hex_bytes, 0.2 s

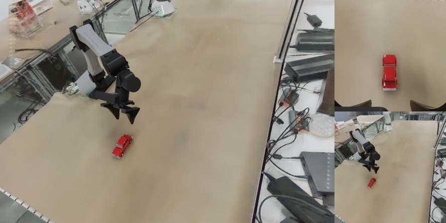R -281 638 556, -29 78 -56, -90 -2 43, 74. Camera 749, -11 74 67, 99 15 0

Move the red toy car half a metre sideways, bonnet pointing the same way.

801801800806805804003
